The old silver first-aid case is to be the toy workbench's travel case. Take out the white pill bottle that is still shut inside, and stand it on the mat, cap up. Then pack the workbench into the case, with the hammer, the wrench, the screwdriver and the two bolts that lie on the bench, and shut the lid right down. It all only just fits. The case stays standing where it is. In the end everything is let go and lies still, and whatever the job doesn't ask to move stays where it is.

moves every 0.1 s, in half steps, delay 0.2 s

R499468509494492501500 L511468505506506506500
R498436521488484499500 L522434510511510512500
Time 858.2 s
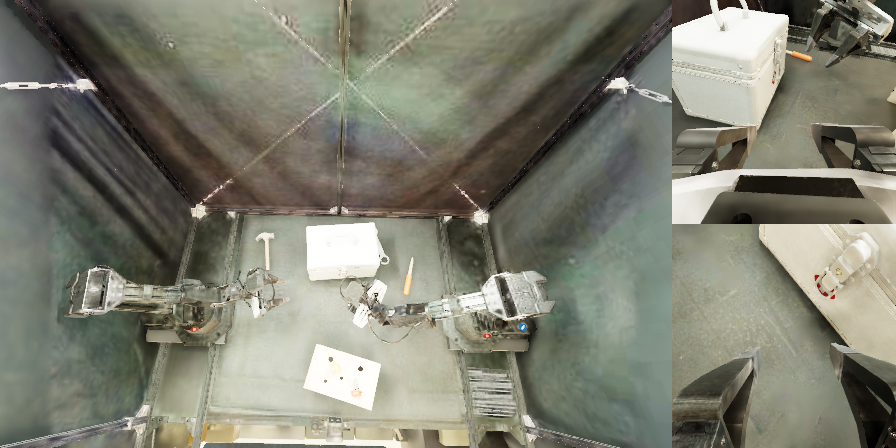C564 R516755310456576548555481581055 L460751313588544521473508596055

R495404533484484506493 L534408518518510519500
R490388537482486509493 L538402518523510527500
R488382533479484510493 L539410517527508532500
R488380533479482510500 L542416521531504533500
R489386538478484512494 L541430518530504530500
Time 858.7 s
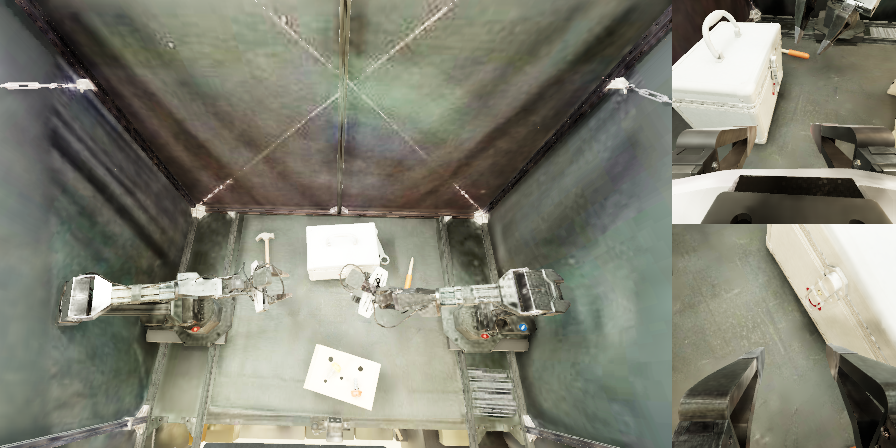C564 R517743314454581535541485590048 L465738315581555520480495598055

R491394539481486511495 L539444517525500524500
R491400539483488511500 L536452514520498521500
R491408547483486511500 L535460512518496519500
R489416555483486511500 L537464510517496518500
R489426567483486508500 L538466511518494517500
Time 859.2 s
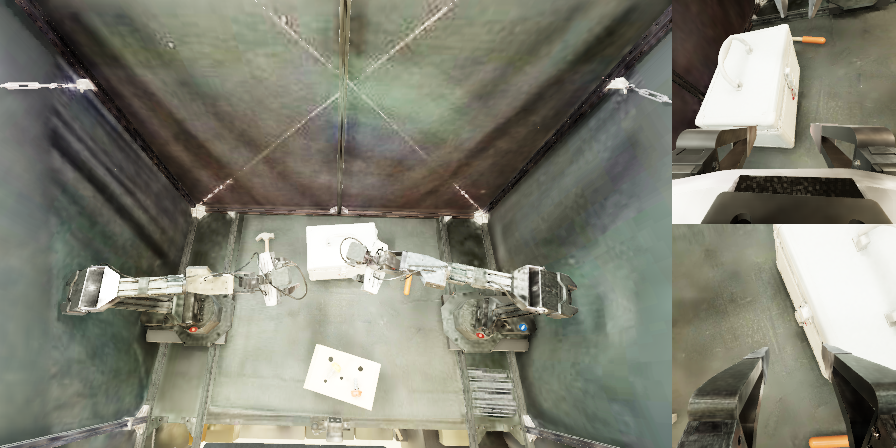C564 R516727322450585518529497596042 L471728319568566530484473595055

R491448549488490507500 L529472507512496511500
R491462554488490507500 L529478507512494511500
R488468564487486506500 L532480509514492512500
R491470583487484506500 L535480509517492514500
R493474565491492506500 L527480503513494509500
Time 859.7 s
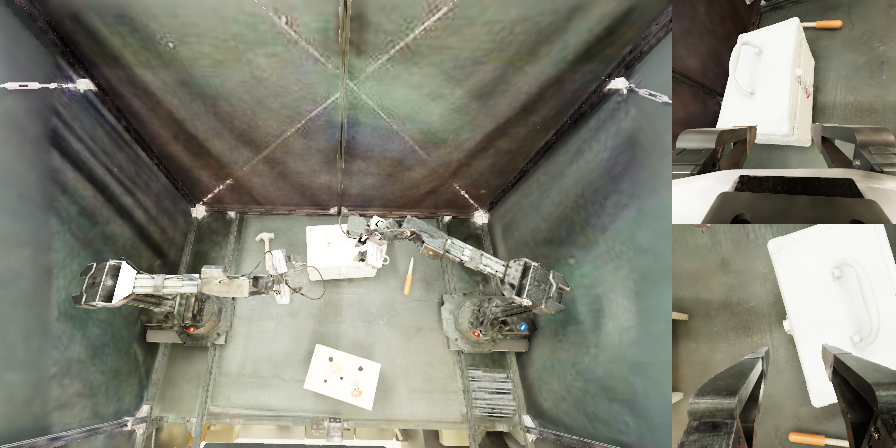C564 R515715334447585501515508598042 L477724322555572542485459590055

R493486560488490507500 L527482506513492509500
R488494564488484507500 L529484510515490510500
R493500582487484506500 L534484511518490512500
R496496564491492506500 L526484505513494506500
R496516535491490506500 L527486506514492507500
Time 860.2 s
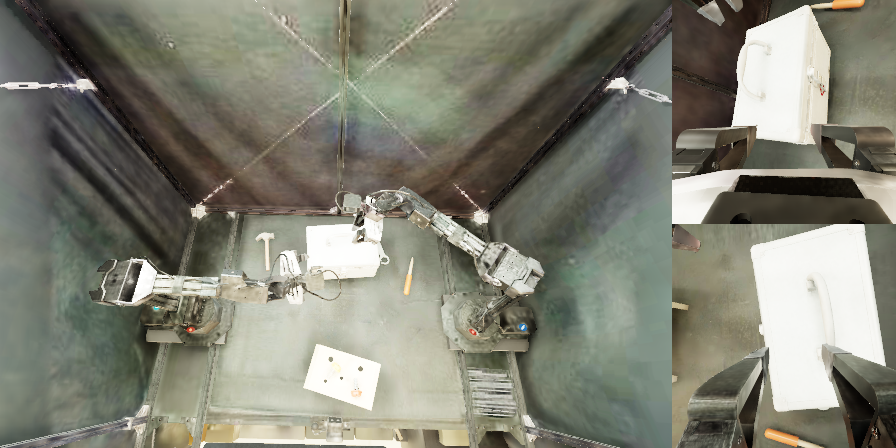C564 R514716348448584486503518598042 L482724325543573553486447584055

R492538516488484507500 L531490508519486511500
R492542512488486507500 L531490508519486511500
R497518512494494506500 L530496506523486513500
R499496509498500506500 L528502509528484516500
R498486503501500506500 L523510506532484521500
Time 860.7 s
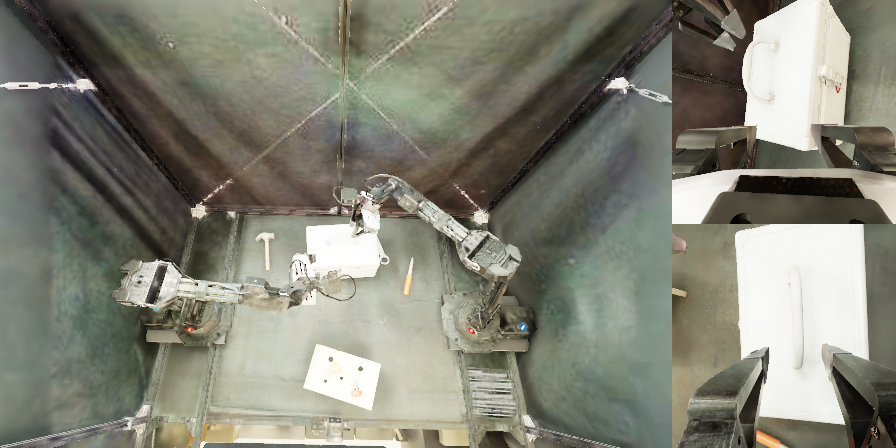C564 R514725355450582474494527596042 L487726327530569566487435575055

R498486503 L516514501534484521500
R499486502 L510500499522490510500
R499486502 L508498498522492507500
R498488503 L508498498522490507500
R501488503 L507500497523490508500
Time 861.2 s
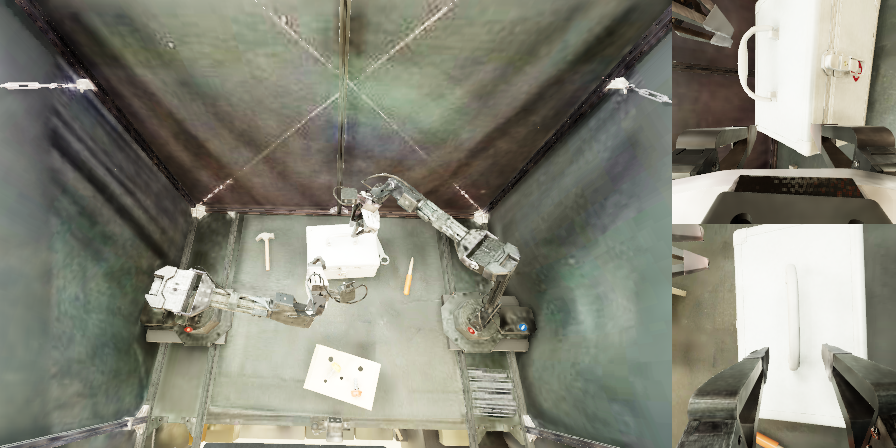C564 R514726355449582473493527596042 L490732328512559580493420560055

R501488503 L508492496515494503500
R501490503 L507490497513496499500
R497490501 L506490499514494500500
R499490502 L505494496518494502500
R500492500 L506494494518494502500
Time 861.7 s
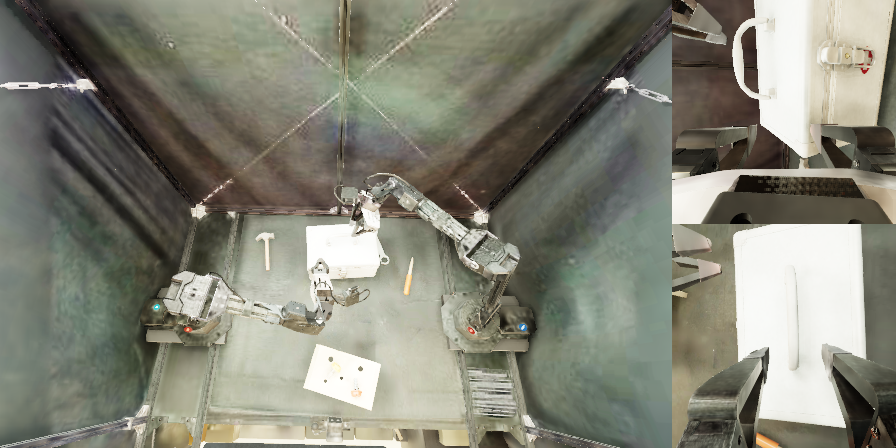C564 R514725356449581473493527596042 L490735329502548588499412548055

R500494500 L506490494516496498500
R500496500 L506484494511496495500
L508480496504498493500
L508478496503500492500
L508478496501500491500
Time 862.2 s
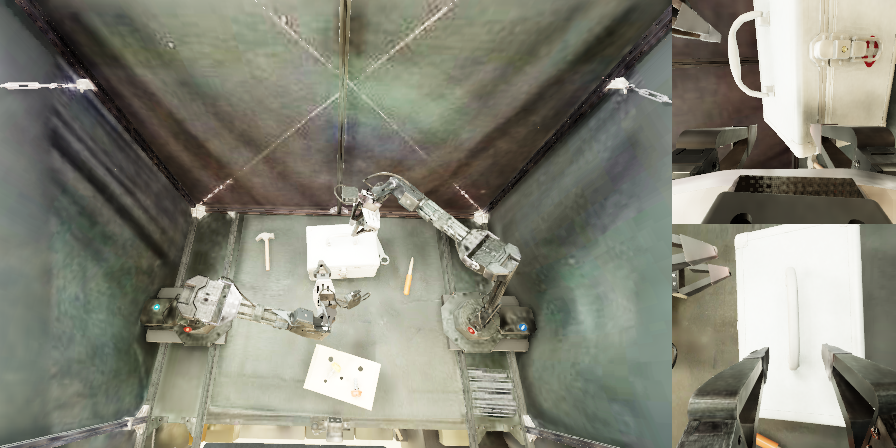C564 R514724356448581474493527596042 L490738329496540592503408540055

L505480496503500492500
L505482496502500494500
L504486498
L501488498
L500490500
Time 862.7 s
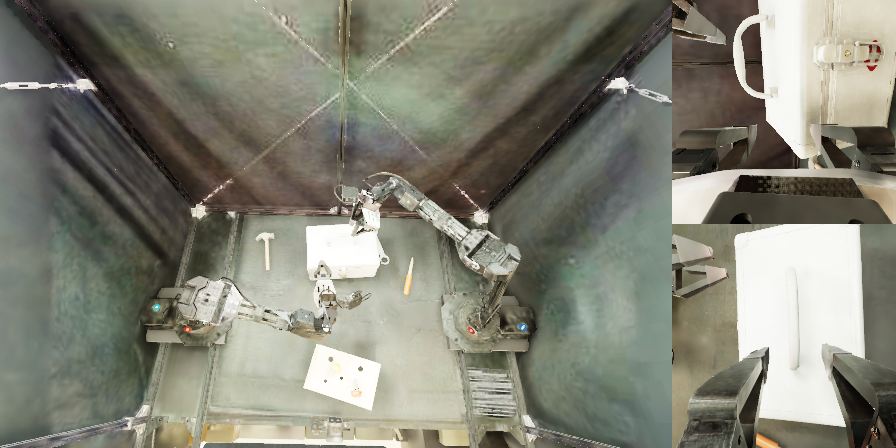C564 R514724356448581474493527596042 L491737328497539592501408539055

L500494500
hold
hold
hold
hold
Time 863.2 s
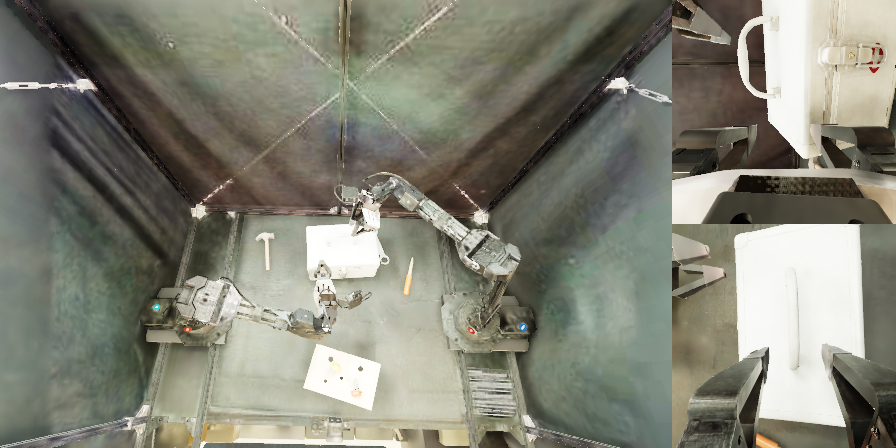C564 R514724356448581474493527596042 L491736328498539592500408539055

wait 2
R491512496
R486524493
R482530488
R482536483
R483538482
R487540484495498497500
R488542485495498497500
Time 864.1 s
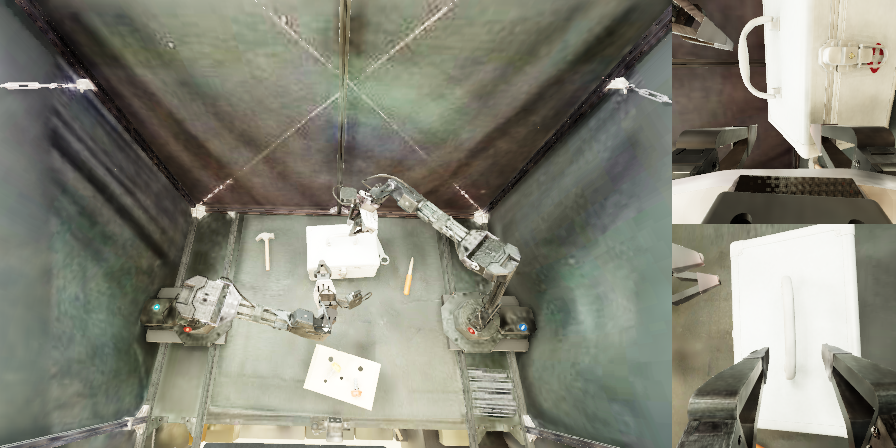C564 R511725356446581476494524597042 L491735328498539592500408539055

R488540485495498497500
R489542483494498494500
R491536484494498494500
R493532486494496494500
R496530488495498497500
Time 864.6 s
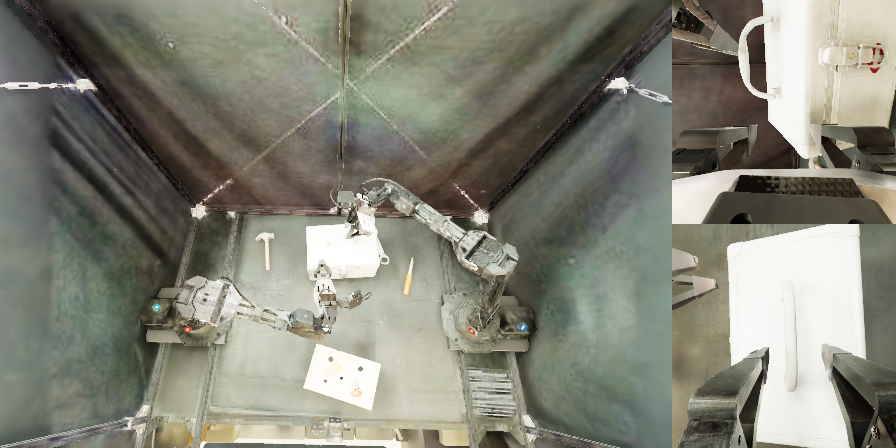C564 R509728355445580476493524597042 L491735328498539592500408539055

R498526489495498497500
R498524489495498497500
R498522489496498495500
R498518489496498495500
R500514493
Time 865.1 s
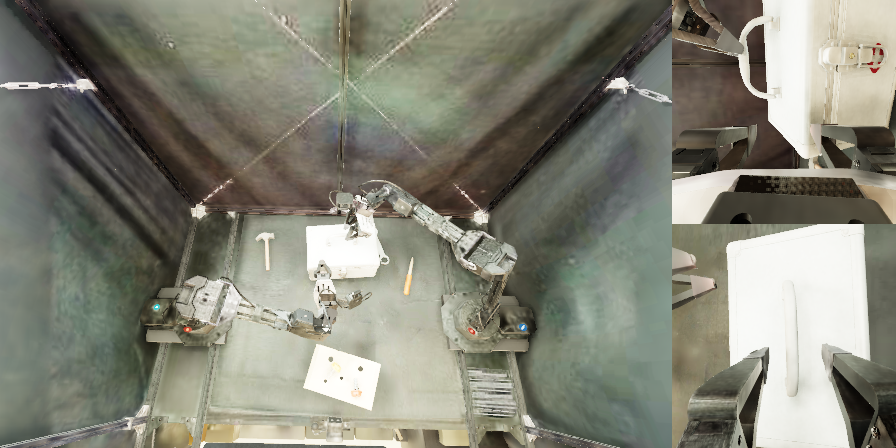C564 R509730354446580476493525597042 L491735328498539592500408539055

R499508497
hold
hold
hold
R500500500500500500460
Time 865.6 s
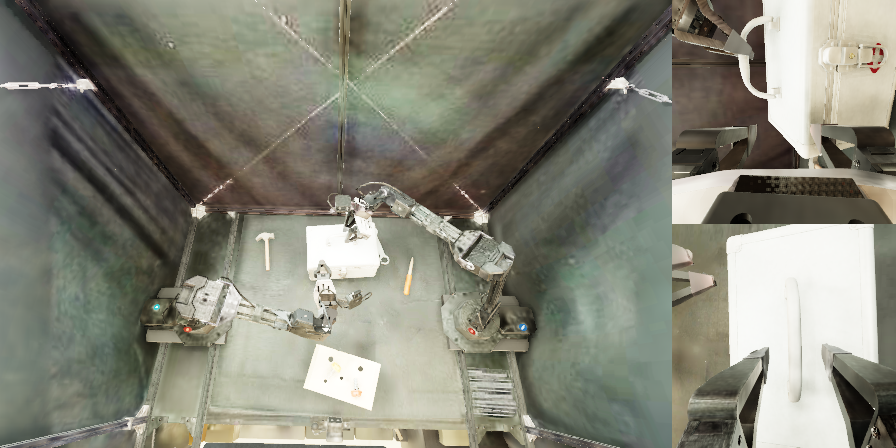C564 R508732353447581474492526596042 L491735328498539592500408539055

R500500500500500500460
R500498500500500500473
R500498500500500500490
R500498500500500500490
R500498500500500500490
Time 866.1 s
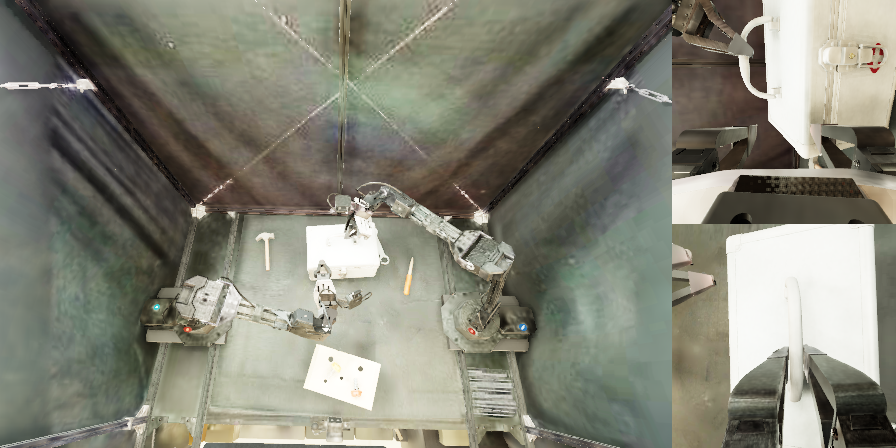C564 R509732353448581474493526596010 L491735328498539592500408539055

R500488507
R500476514
R498466525
R498458532
R498464525504502505490
R498474518504502505490
R498480513503502507490
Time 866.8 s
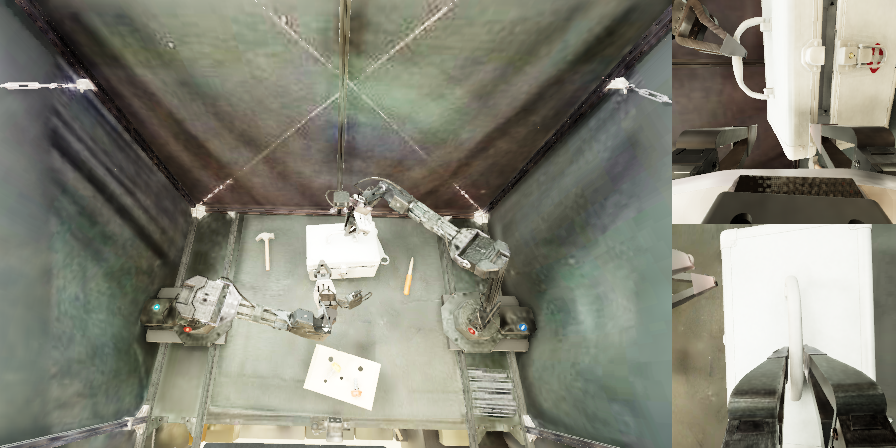C564 R508730355450582472493528596010 L491735328498539592500408539055

R498482513503502507490
R498482513503502507490
R498482513503502507490
R499482512
R499486509
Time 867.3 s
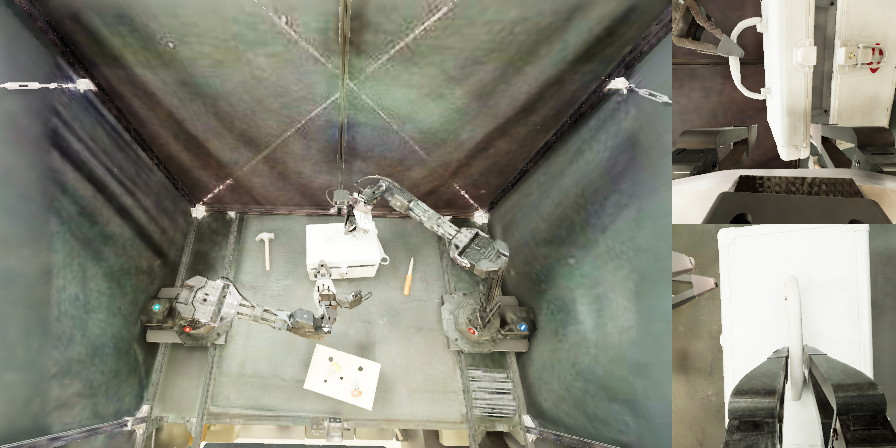C564 R508729356449582472493528596010 L491735328498539592500408539055

R500490507
R500490507
R499492504
R501494503
R502496501
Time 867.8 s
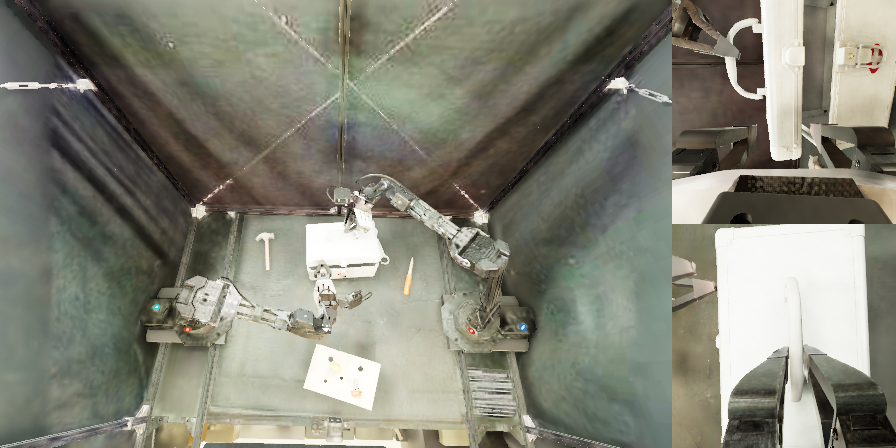C564 R508728357448581473493527596010 L491735328498539592500408539055

R500496500
hold
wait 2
L502504518497500498500
L506506538494500498500
L503512550
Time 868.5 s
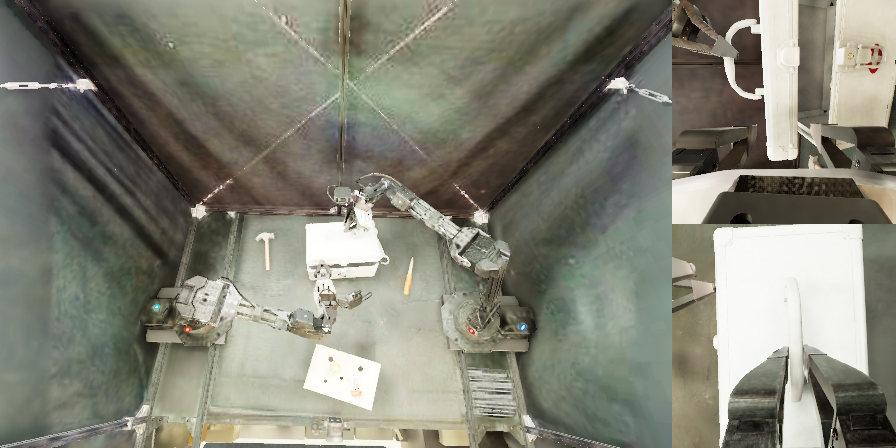C564 R508727357447581474493527596010 L491735328498539592500408539055

L497516558
L493514539
L494510520
R501500498500500500534 L494508508
R500500500500500500534 L493506507
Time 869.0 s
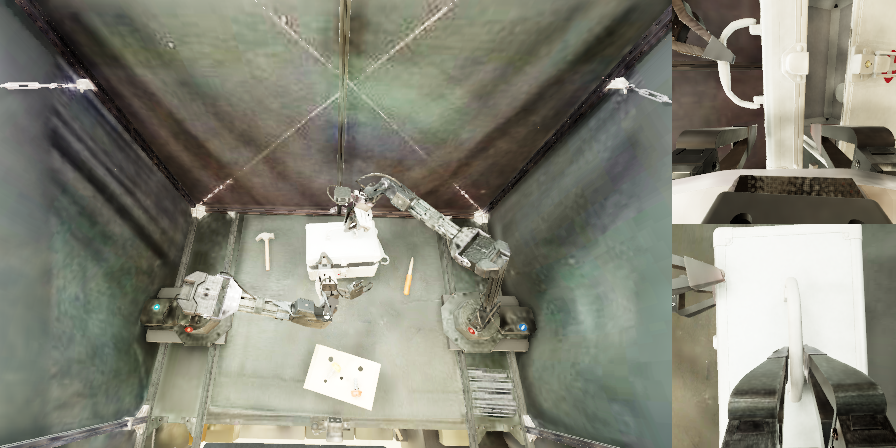C564 R508727357447581474493526596010 L492737336499541591498409541055

R516480508500500500526 L494506506
R533462515498500499507 L494506506
R533464512 L496504507
R548472503498504499500 L496502507
R559480494497508498500 L497502505
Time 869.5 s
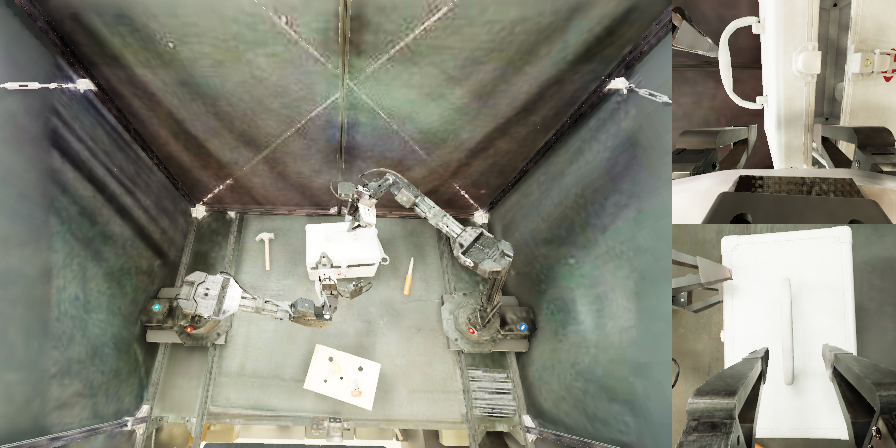C564 R511722359446580475493525597043 L492738336499542591499409542055

R572484490497510498500 L498500503
R578494487495508497500 L498484511488498499500
R582500482495508497500 L497468519478498500500
R581504480495508497500 L500450522473498494500
R581504480493510496500 L503442528472498491500
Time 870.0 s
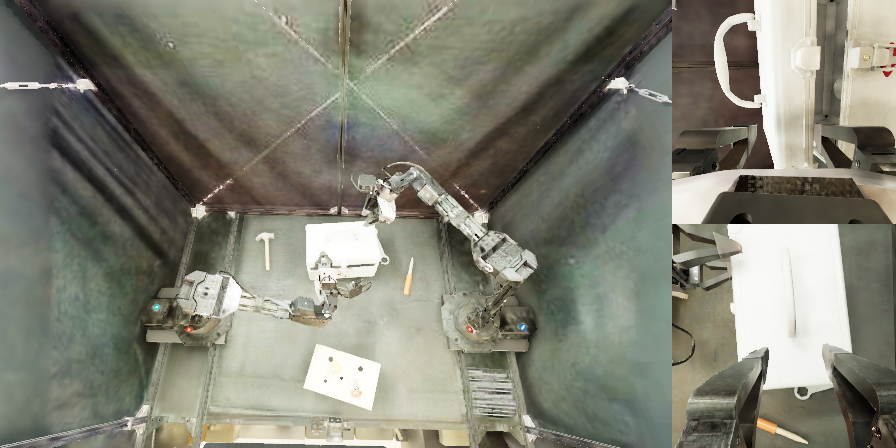C564 R525714360444580480499524597043 L491738337498545589501411545055

R581508480493508496500 L503440531471498490500
R580508481492508497500 L502442533469498492500
R580508481492508497500 L502438544469498492500
R580510481492510497500 L502436554468498491500
R553514485492506497500 L503452543477498492500
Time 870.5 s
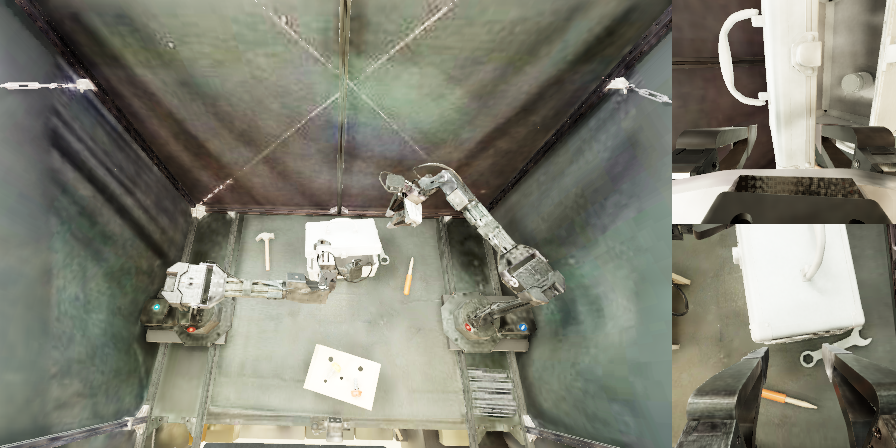C564 R543710357442580485506523597043 L490728343497563577500422563055

R524522489491502496500 L503458550478498490500
R504526493491498496500 L504462555477500492500
R498528492491498496500 L506464564475500491500
R497526493491498496500 L503470567477498492500
R497526493491498496500 L506484564480500494500
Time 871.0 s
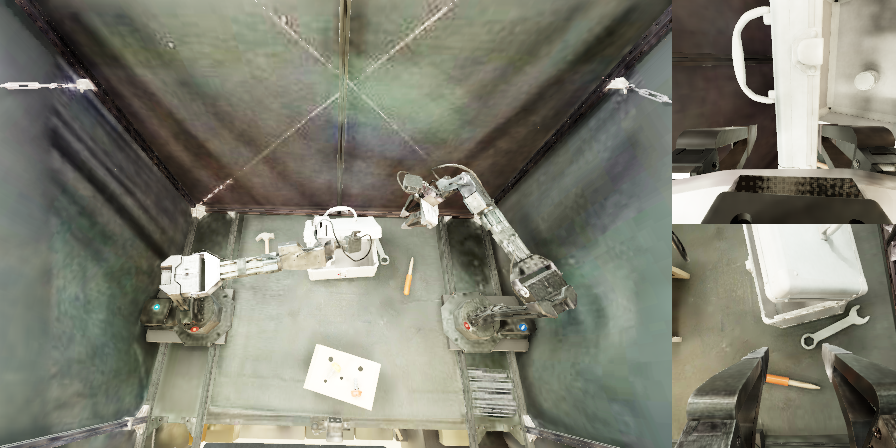C564 R552708355442580488511523597043 L489719355498577564498436577055

R499526494491498496500 L508494560482500495500
R497524498492498497500 L509502559483500496500
R497518498494498498500 L509506559483500496500
R497510498 L511508553483502496500
R497506498 L511510545486502496500
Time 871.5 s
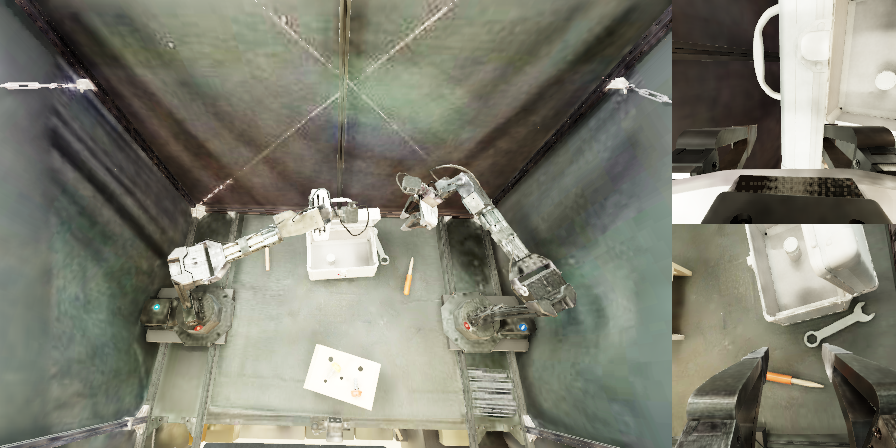C564 R552710355443580485511525596043 L487716370498585552496448585055

R497502498 L513512535491502496500
L514508519493502496500
L516508513495502497500
L516508513495502497500
L514508512495502497500
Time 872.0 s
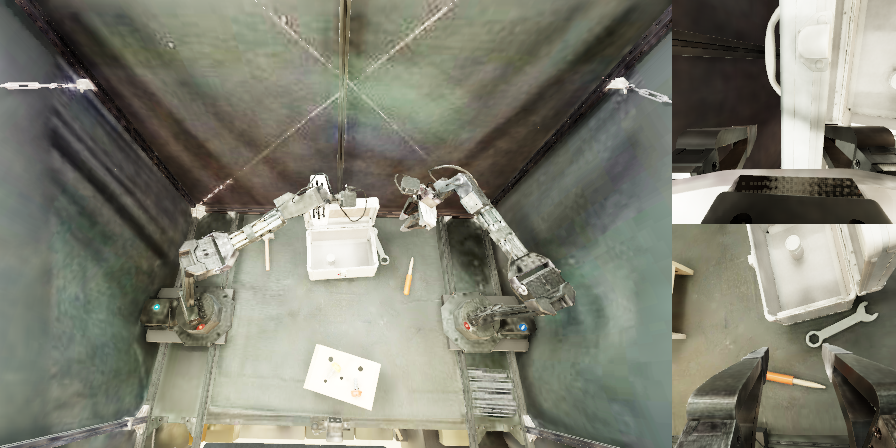C564 R552711355443580484510526596043 L486717379498589545495455589055

L513506513496502495500
L514506512496504495500
L515506510496504495500
L517508511
L516504506
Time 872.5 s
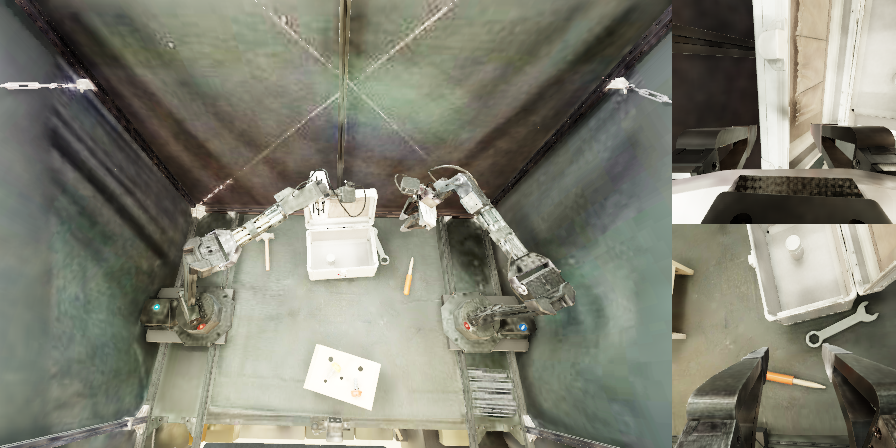C564 R552711355443580484510526596043 L486719383498590543494457590055

L516504501
L516500498
L517500497
L517500497
L517500497
L514500497
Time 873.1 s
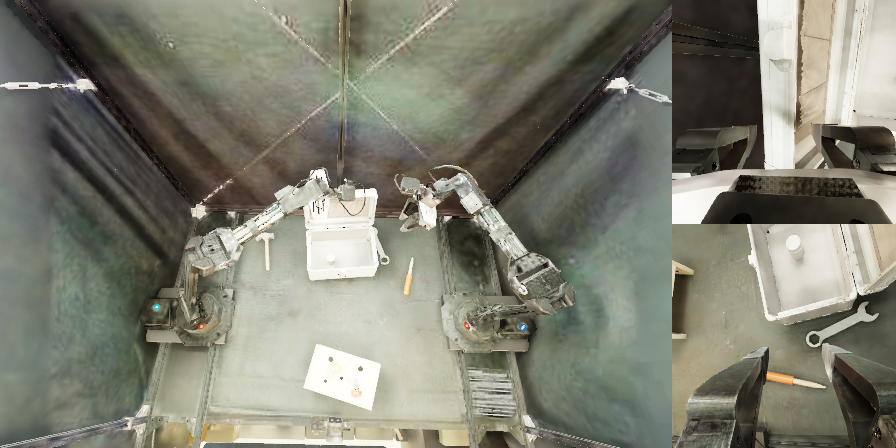C564 R552711354443580484510526596043 L486719384499591542494458591055

L509500497
L507500497
L504500498
hold
hold
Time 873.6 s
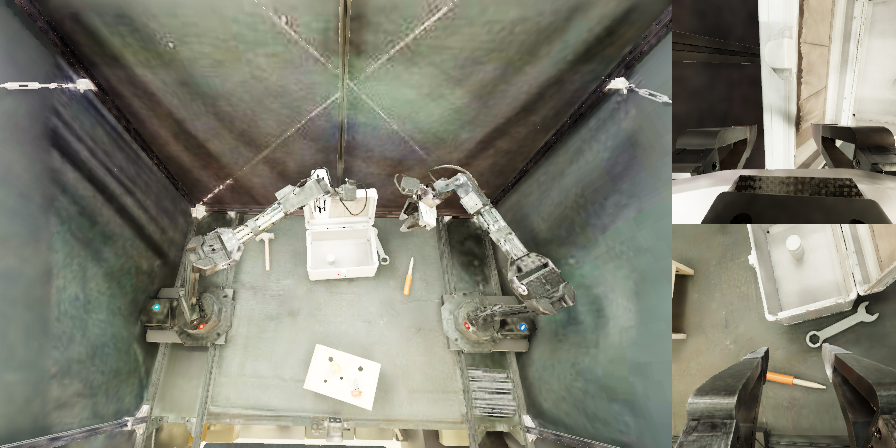C564 R552711354443580484510526596043 L487719384500591542494458591055

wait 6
L497468486
L497438469
L487428455498516506500
L473428446497530512500
L457434445494536513500
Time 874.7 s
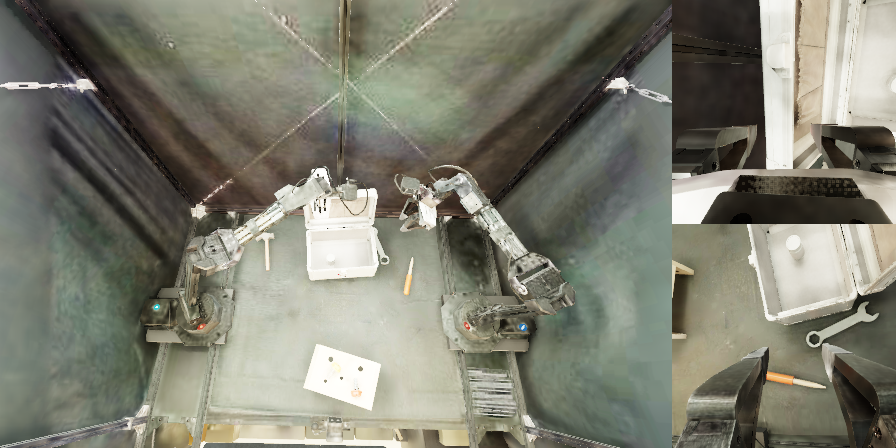C564 R552711354443580484510526596043 L487715381500591541497459591055

L446440444494534513500
L457464459496522509500
L462472453496524509500
L461474440494532513500
L469478453496524509500
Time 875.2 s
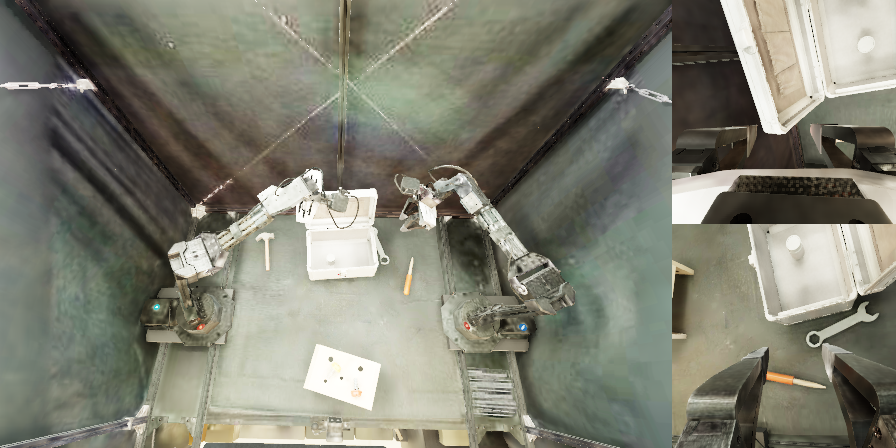C564 R552711354443580484510526596043 L480703371501592538522463590055

L494500451495524511500
L512522446493530514500
L524548453492538516495
L528564468492538516495
L519550486494524513500
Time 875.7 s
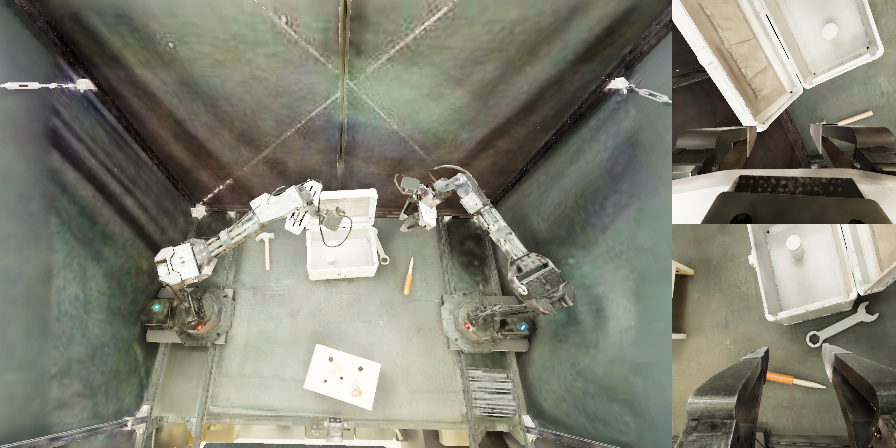C564 R552711354443580484510526596043 L479703361500594534546469583054

L518560495494524513500
L524576497493530517500
L519564496494524513500
L521566494493524514500
L522574496493530517500
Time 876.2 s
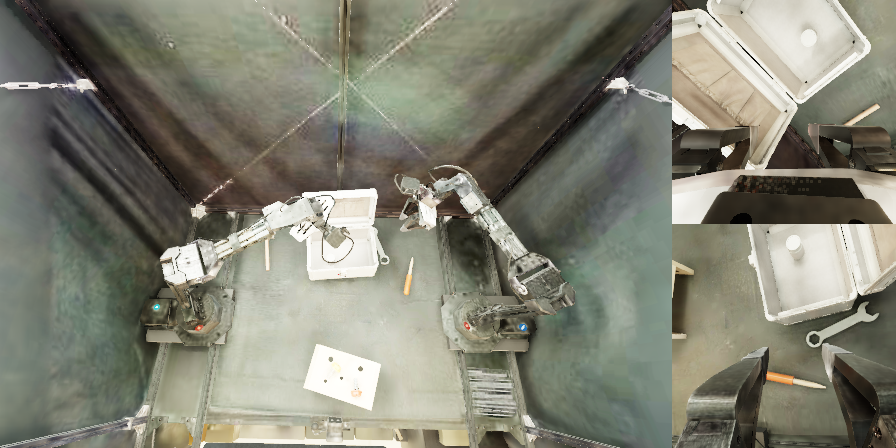C564 R552711354443580484510526596043 L484714358500595531567477571050

L517564497494524513500
L517566497494524513500
L521574497493530514500
L515562496493524514500
L513560494494522513500
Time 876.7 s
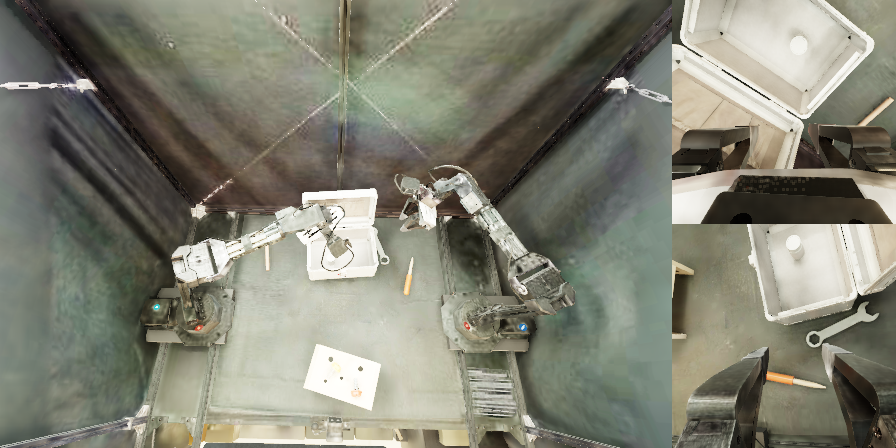C564 R552711354443580484510526596043 L489725358497596528582486556050

L514558497494522513500
L516560498494522513500
L509544497496516509500
L508532496497514508500
L508530496497512508500
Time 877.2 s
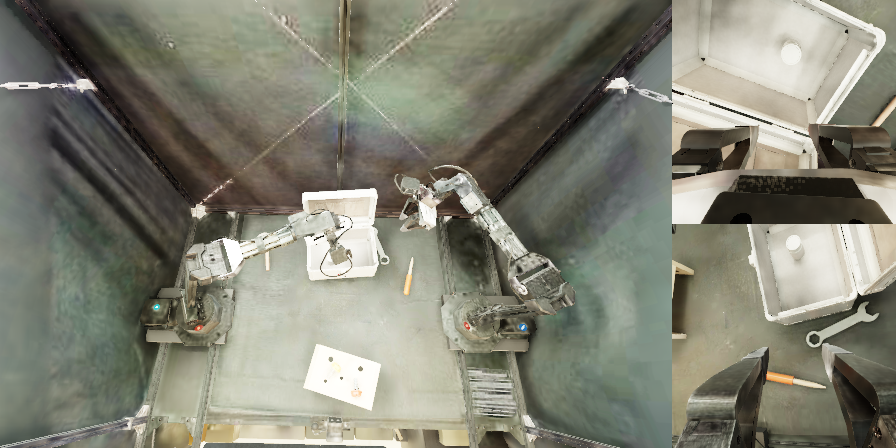C564 R552711354443580484510526596043 L493737359494596525591495541050

L507530497496510507500
L508524498497510505500
L506520499498508503500
L506520499498508503500
L506518499498508503500
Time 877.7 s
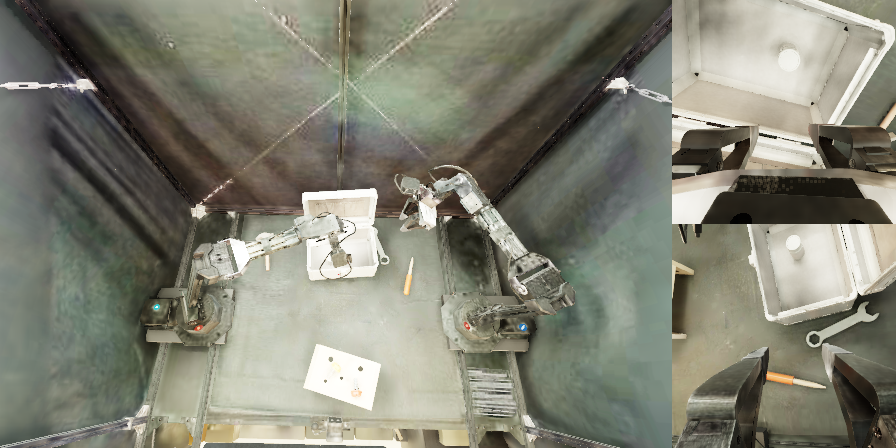C564 R552711354443580484510526596043 L495742358492597524594500533050

L507518497498508503500
L504512498498506503500
L501508498
L499504497
L498504496
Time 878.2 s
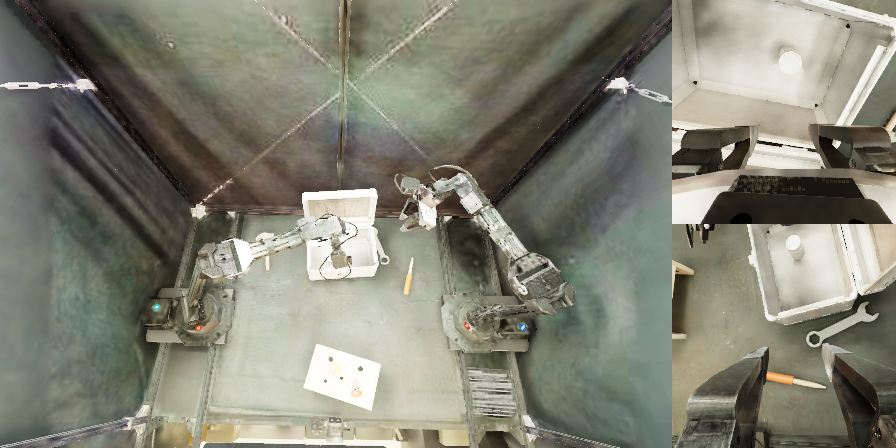C564 R552711354443580484510526596043 L496745359491597524596502528050

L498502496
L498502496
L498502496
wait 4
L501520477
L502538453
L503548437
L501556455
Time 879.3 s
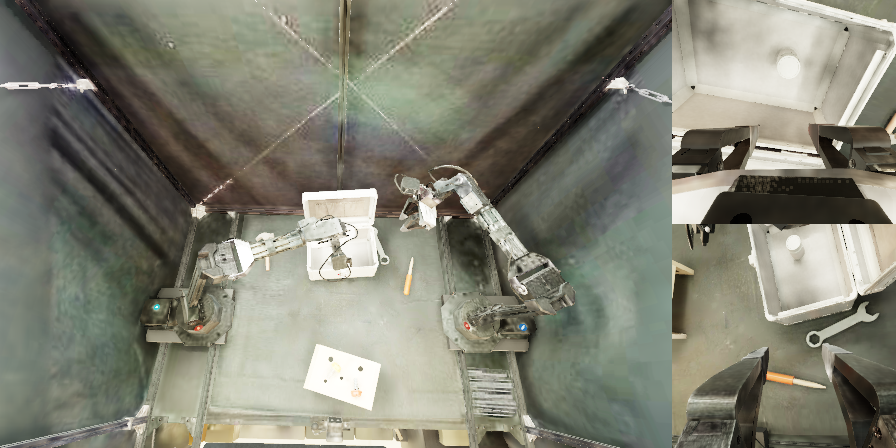C564 R552711354443580484510526596043 L496748357490597523596503527050

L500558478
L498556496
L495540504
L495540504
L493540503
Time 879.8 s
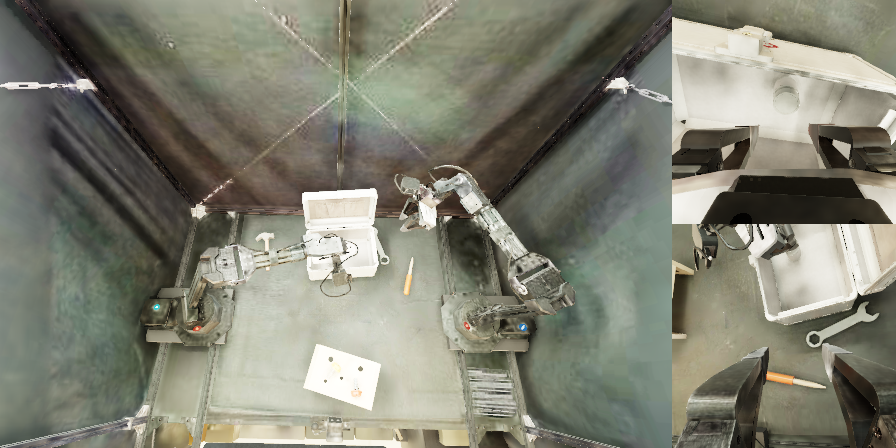C564 R552711354443580484510526596043 L498760349492597524597502525050

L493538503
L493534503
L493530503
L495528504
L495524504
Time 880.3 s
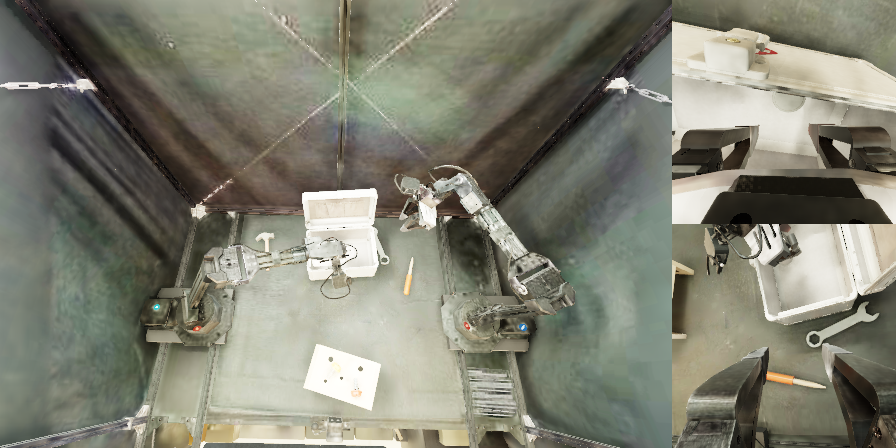C564 R552711354443580484510526596043 L497767349492597524597502525050

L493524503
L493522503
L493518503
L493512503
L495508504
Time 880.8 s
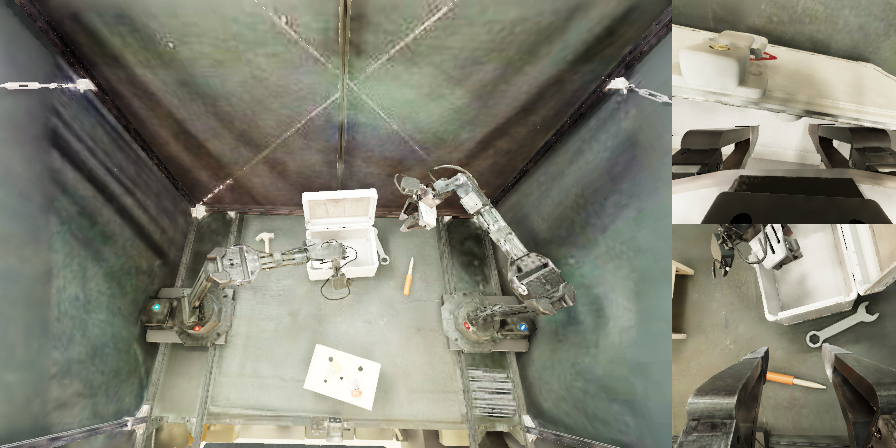C564 R552711354443580484510526596043 L498771349492597524597502525050

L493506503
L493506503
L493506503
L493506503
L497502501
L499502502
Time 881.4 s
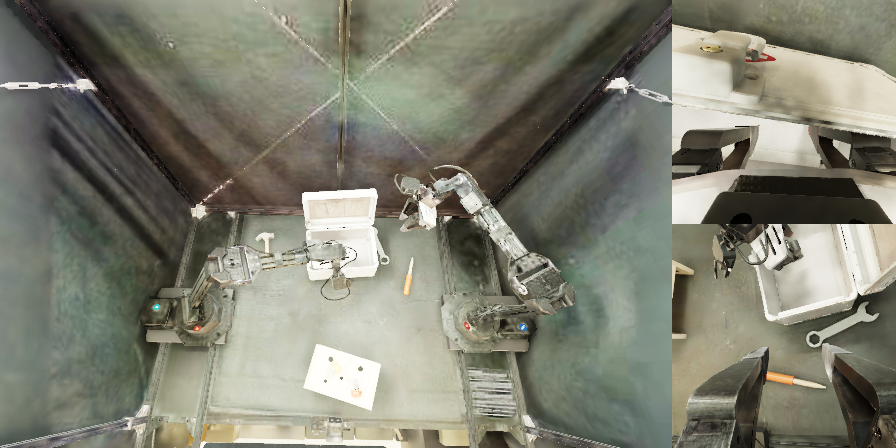C564 R552711354443580484510526596043 L497772349491597524597502526050

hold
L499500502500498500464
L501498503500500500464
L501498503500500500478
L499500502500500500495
